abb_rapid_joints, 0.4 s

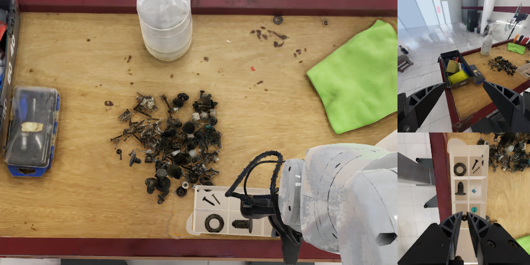R joints 54 -97 -86 -133 102 -5 11, 255 -158 62, 0 7 -100, 100 -5 0, 10. L joints 130 -62 -167 -128 -15 49 -82, 259 414 233, 75 -30 -59, -39 -92 -2, 90. Camera 162 -24 918, 26 0 -96, 2 -100 0
T_ROB_R: MoveAbsJ [54.0,-97.3,-85.7,-133.4,101.8,-4.9,11.3], vmax, fine, tool0;
T_ROB_R: g_MoveTo 10.1;
T_ROB_L: MoveAbsJ [130.0,-62.4,-167.2,-128.5,-15.4,48.9,-82.5], vmax, fine, tool0;
T_ROB_L: g_MoveTo 89.8;

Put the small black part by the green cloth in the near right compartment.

T_ROB_R: MoveAbsJ [49.0,-97.9,-85.6,-133.0,102.0,-5.4,6.5], vmax, fine, tool0;
T_ROB_R: g_MoveTo 0.0;
